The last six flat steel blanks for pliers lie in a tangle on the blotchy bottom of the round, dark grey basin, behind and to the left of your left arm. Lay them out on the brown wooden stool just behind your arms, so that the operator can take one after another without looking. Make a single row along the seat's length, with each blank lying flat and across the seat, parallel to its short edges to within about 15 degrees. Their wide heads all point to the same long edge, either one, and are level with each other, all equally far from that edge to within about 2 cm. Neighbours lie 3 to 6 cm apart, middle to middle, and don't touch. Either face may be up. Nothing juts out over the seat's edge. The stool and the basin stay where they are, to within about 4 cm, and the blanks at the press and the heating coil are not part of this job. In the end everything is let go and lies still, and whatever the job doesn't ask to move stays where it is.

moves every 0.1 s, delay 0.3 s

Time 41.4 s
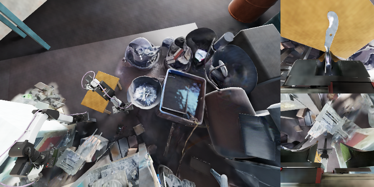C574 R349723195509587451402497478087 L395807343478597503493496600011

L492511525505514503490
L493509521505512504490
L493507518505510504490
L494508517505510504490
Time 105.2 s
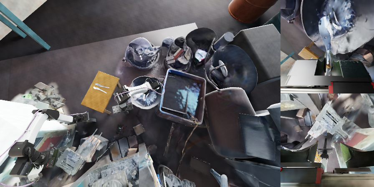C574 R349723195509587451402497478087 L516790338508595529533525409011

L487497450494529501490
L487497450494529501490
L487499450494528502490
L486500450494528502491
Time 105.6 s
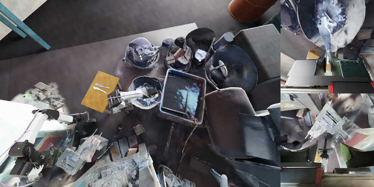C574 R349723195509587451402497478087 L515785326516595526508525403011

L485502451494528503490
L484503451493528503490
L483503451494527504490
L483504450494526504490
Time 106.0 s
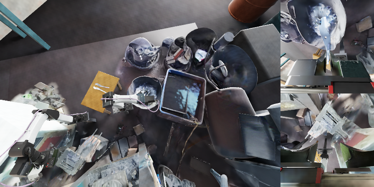C574 R349723195509587451402497478087 L513782311524595519480524405011

L486506461495519504490
L484507462495515504490
L482508460495514504490
L481507455495515504490
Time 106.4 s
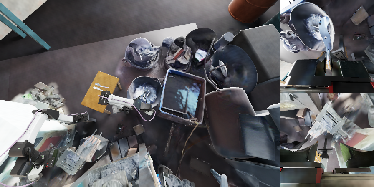C574 R349723195509587451402497478087 L510779296528596509452522415011

L478507454495514504490
L476507455495513504490
L476506456496512504490
L473506459496512504490
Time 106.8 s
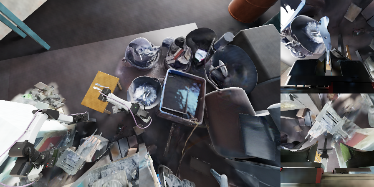C574 R349723195509587451402497478087 L506779284528596502435520427011

L471506460496512503490
L470506462497512503490
L467505465497511503490
L465505469498511503490
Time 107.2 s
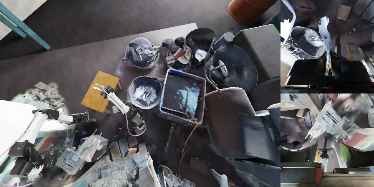C574 R349723195509587451402497478087 L498779270526596495421518441011

L465505471499511503490
L462505475499511503490
L460504477499511503490
L460503479499511503490
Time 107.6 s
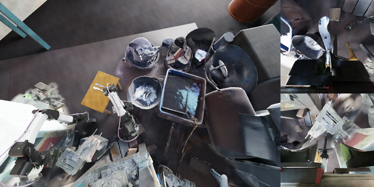C574 R349723195509587451402497478087 L487780258523596487411516457011

L458503483499511503490
L457503486500511502490
L456502489500511502490
L455502493500511502490
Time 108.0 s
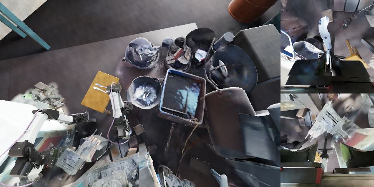C574 R349723195509587451402497478087 L472780251518597482404514477011

L455502497500511502490
L455502500500511502490
L455502505500511502490
L456503509500511502490
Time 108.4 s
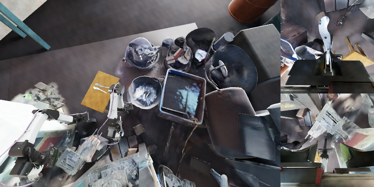C574 R349723195509587451402497478087 L458780249514597478401513496011

L457503511501510502490
L459503516501510502490
L459502519501511502490
L460502522501511502490
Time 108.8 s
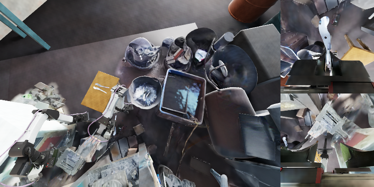C574 R349723195509587451402497478087 L443780252508597475402512515011

L463502526501511502490
L466503529501511501490
L468503530502511501490
L470504533502511501490
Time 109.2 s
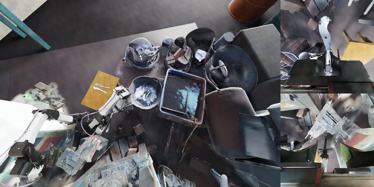C574 R349723195509587451402497478087 L432780258502597474406511532011

L471505534502511501490
L473505536501511501490
L474506537501511501490
L474507538501511501490
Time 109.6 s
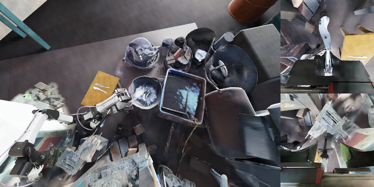C574 R349723195509587451402497478087 L422780268496597475413509549011

L473508537501511501490
L472510537502512502490
L470511538502513503490
L470511535502511504490
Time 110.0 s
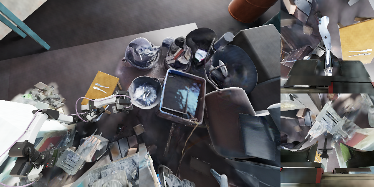C574 R349723195509587451402497478087 L415782280492597477424509565011

L468512537502514505490
L467514538503517506490
L466516542504521506490
L465518543504523505491
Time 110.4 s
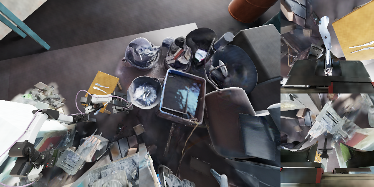C574 R349723195509587451402497478087 L410784291490597479438511577011

L465519545505525505491
L466520546506527504491
L468521547506527504490
L468522549507528503490
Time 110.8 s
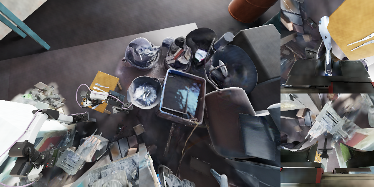C574 R349723195509587451402497478087 L403788302485597481456510589011

L469524550508529503490
L469525550508529503490
L471527550508530502491
L472528550508530502491
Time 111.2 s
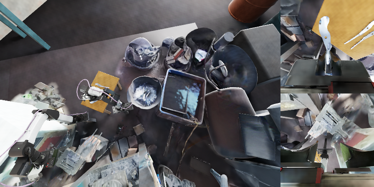C574 R349723195509587451402497478087 L396794313481597487481510598011

L473531550508530501490
L475534548508530501491
L478538544508531501490
L481540539509529501491
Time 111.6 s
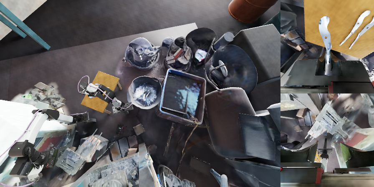C574 R349723195509587451402497478087 L389801324479598494509508599011

L485532532508523501490
L488529527508517501490
L489527525508512502491
L491528523507509501491
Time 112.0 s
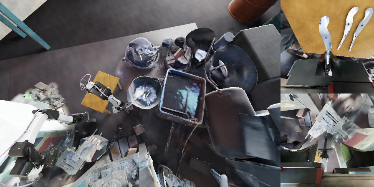C574 R349723195509587451402497478087 L385811333481598502535505594011

L494528520507507501490
L497523518506506500491
L498521517506505500490
L501522515506504499490
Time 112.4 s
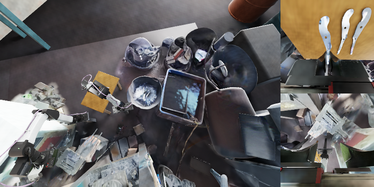C574 R349723195509587451402497478087 L382816336481598505544504590011

L502523514505503499491
L503524513505503498491
L505525512505503498491
L506524512505503498491
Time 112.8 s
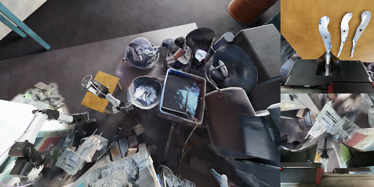C574 R349723195509587451402497478087 L380819337479598507546504589011

L506522511505503498491
L507519511504503498491
L507518510504503497491
L508518510504503497490
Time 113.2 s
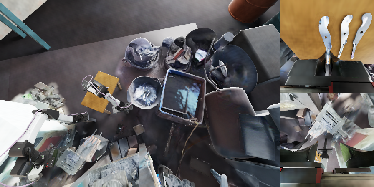C574 R349723195509587451402497478087 L380821338479597507546503589011

L508518509504503497491
L508517510504503497491
L508514508503502497490
L504508507503501499490
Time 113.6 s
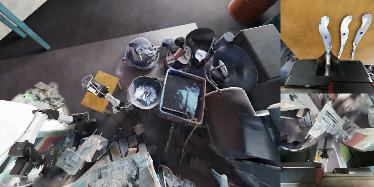C574 R349723195509587451402497478087 L379822338478597508546503589011

L500502505
L498500502
hold
hold
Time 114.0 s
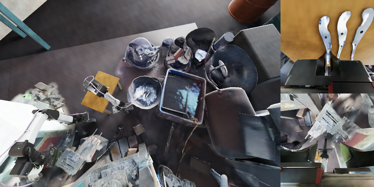C574 R349723195509587451402497478087 L382826340481598511548500588011

hold
hold
hold
hold
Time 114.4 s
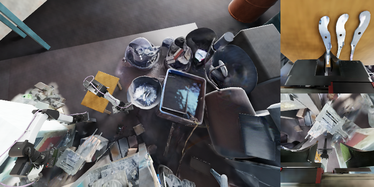C574 R349723195509587451402497478087 L381826341481597512548499588011

L501501498
L501503498
L501503498500500501514
L499502499500500501512
L499502499500500501510
L501502503
L501502503
L501502503
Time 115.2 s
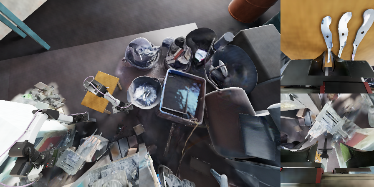C574 R349723195509587451402497478087 L381826339480597511548500588021

L501495503
L501488503
L502469501501498500500
L503449500501496500500
L506437490501487501500
L509434481501479501500
L514445469500473500509
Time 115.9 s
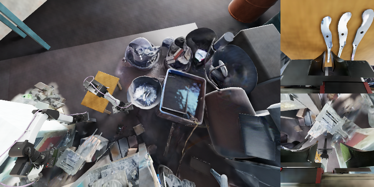C574 R349723195509587451402497478087 L381824339480597511548500588021

L520459459498470497509
L526470451496469495506
L528475449495470495500
L522479460495477497500
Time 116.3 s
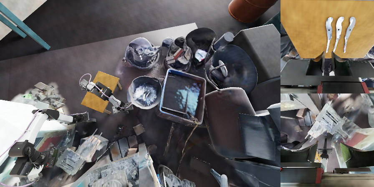C574 R349723195509587451402497478087 L382807337474596513534496594027

L521479460495479498500
L521479458495480499500
L525478452495478498500
L526477449495478499500
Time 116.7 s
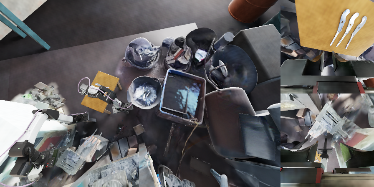C574 R349723195509587451402497478087 L389801325475597507509495599030

L527478450495479498500
L529480450495479498500
L530482451495479497500
L531484451495480497500
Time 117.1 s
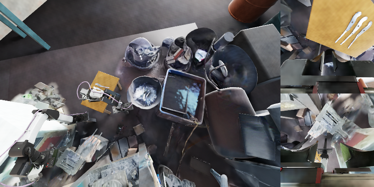C574 R349723195509587451402497478087 L394795311473596502486495599030

L531485452496480496500
L533486452496481496500
L534487453496482495500
L535488455496484495500
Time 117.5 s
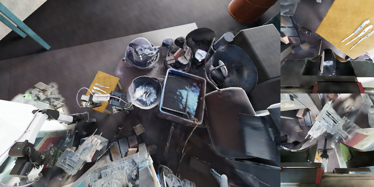C574 R349723195509587451402497478087 L400792299473596496468494595030

L536490457497485495500
L537492459498485495500
L537492461498486495500
L537493464499487495500
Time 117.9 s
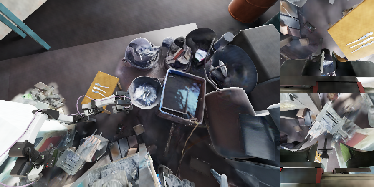C574 R349723195509587451402497478087 L406788283474596489447495584030

L538494467500488496500
L538494469500488496500
L540495472500488497500
L541495475501488497500
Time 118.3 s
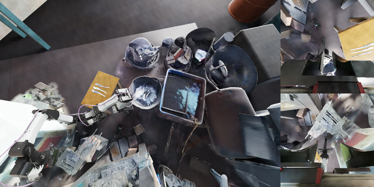C574 R349723195509587451402497478087 L415787268479596482430497571030

L542495477501488498500
L543495482501488498500
L544495485501489498500
L544495488501489498500
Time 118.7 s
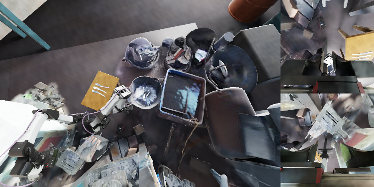C574 R349723195509587451402497478087 L427787256483596478417498555030

L545496493502489498500
L546496496502488499500
L546496499502488499500
L546496504502488499500
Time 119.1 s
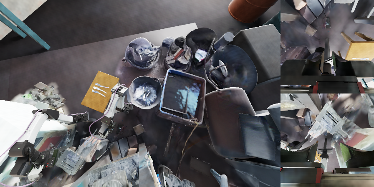C574 R349723195509587451402497478087 L443787247489596475407499536030

L545496508502489499500
L544496510502489499500
L543496515502489500500
L541496519502489500500
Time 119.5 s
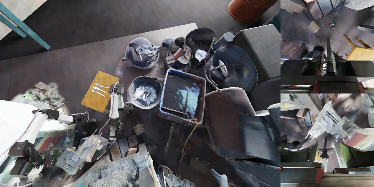C574 R349723195509587451402497478087 L457787245494596473402499519030

L540496521502489500500
L537496526503489500500
L535496529503488501500
L533496531503488501500
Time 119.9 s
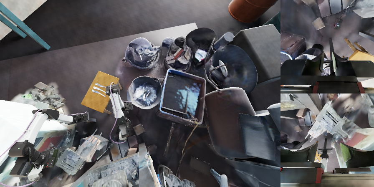C574 R349723195509587451402497478087 L473787247499596472400499500030

L529495534502488502500
L526495536502489502500
L524496537502489502500
L520495539502489502500
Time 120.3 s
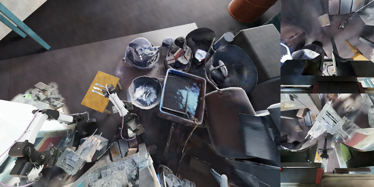C574 R349723195509587451402497478087 L487787254505596472402500480030

L517495541502489502500
L515496542501489503500
L511496542501489503500
L509496543501489503500
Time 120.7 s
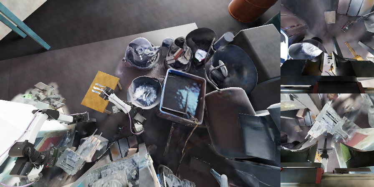C574 R349723195509587451402497478087 L498787266511596474408500461030

L507496542500489502500
L505496542500488502500
L504497542500488502500
L504497541500489502500
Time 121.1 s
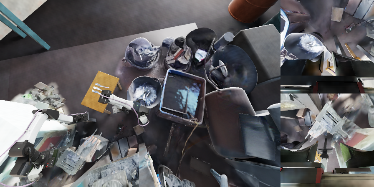C574 R349723195509587451402497478087 L505788281515596477417500444030

L505498541499489501500
L508498541499488500500
L512497541499488498500
L515499541500488497500
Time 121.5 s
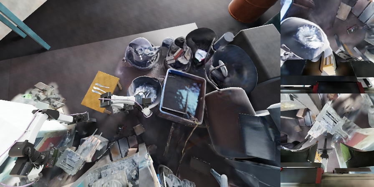C574 R349723195509587451402497478087 L507790296517597480429498429030

L516501542501487496500
L517503543501487496500
L517506543501486495500
L518508544502486495500
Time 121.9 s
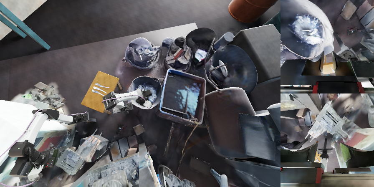C574 R349723195509587451402497478087 L508793310517597482444494418030

L518509544502486495500
L519512543503485495500
L519515543503484495500
L517517542503483496500
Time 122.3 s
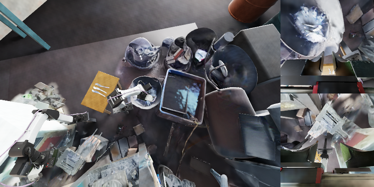C574 R349723195509587451402497478087 L510799323519597485459494409030

L516521540503481496500
L516524538503480496500
L515527535504480496500
L512530530504479497500
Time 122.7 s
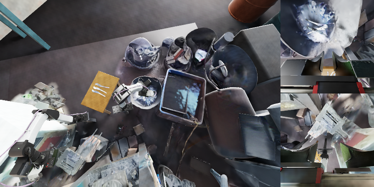C574 R349723195509587451402497478087 L512807334522597488474494404030

L510533527504479497500
L507536523504478498500
L502541518504477499500
L499542514504476500500
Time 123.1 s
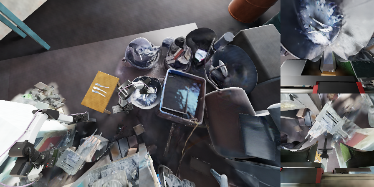C574 R349723195509587451402497478087 L514818341525596492491494401030

L499537513504477500500
L500536514505474500500
L500537515505471499500
L498540514505469499500
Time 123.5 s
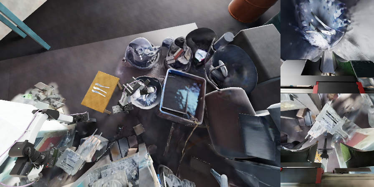C574 R349723195509587451402497478087 L514832343526597496510494401030

L496542512504467500500
L498527514505475500500
L500523515505476499500
L501521516505478499500
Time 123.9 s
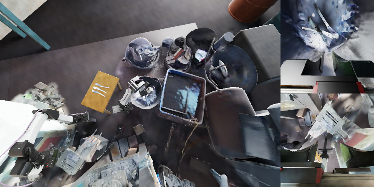C574 R349723195509587451402497478087 L512845344525597503533494406030

L498525513504478500500
L497518512504483501500
L502513515505486500500
L505510518505489499500
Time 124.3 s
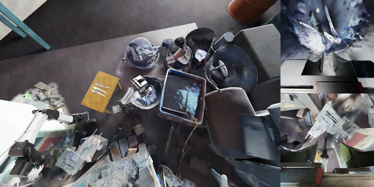C574 R349723195509587451402497478087 L511854344524597509551495414030

L503512516505490500500
L500512513504492501500
L500511512503492501500
L501510513503493501500
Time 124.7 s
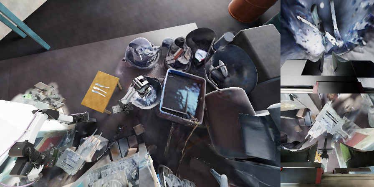C574 R349723195509587451402497478087 L510860344523597512561495421030

L501509513504493501500
L500509512504493501500
L499507511503494501500
L500504511503495501500
